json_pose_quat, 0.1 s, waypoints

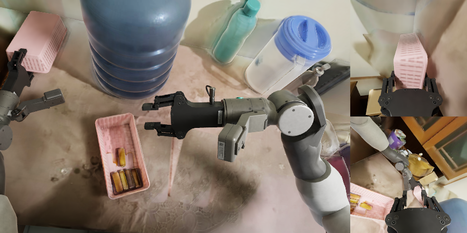R 298 200 305, -9 96 -25, 62 25 74, 33. L 520 573 70, 98 6 -18, -17 -5 -98, 59. Camera 118 219 706, 42 -15 -89, 8 -98 21
{"right": {"position": [0.298, 0.200, 0.305], "rotation": [0.237, -0.236, -0.755, -0.564], "gripper": 0.033}, "left": {"position": [0.520, 0.573, 0.070], "rotation": [0.458, -0.571, 0.513, -0.449], "gripper": 0.059}}

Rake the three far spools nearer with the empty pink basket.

{"right": {"position": [0.298, 0.201, 0.305], "rotation": [0.236, -0.236, -0.756, -0.564], "gripper": 0.034}, "left": {"position": [0.514, 0.562, 0.071], "rotation": [0.454, -0.570, 0.513, -0.453], "gripper": 0.018}}
